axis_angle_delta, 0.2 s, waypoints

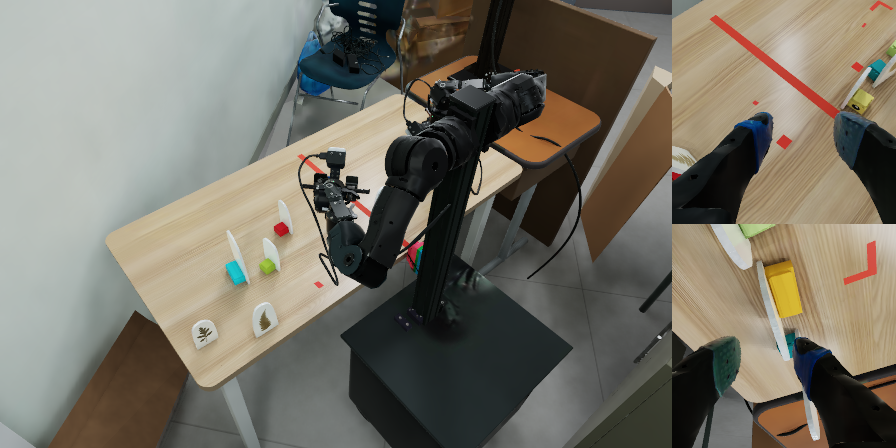R 249 -251 144, 5 -15 -99, 93 -35 10, 31. L 259 126 217, 59 -63 -50, -73 -68 0, 39. Camera -435 716 1048, 52 -43 -74, -64 -77 0

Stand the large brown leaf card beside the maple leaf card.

right position: 0.0 0.2 3.1; rotation: 0.63 -0.62 -0.47 10.9; gripper: 4.0
left position: 0.0 0.0 0.0; gripper: 3.9
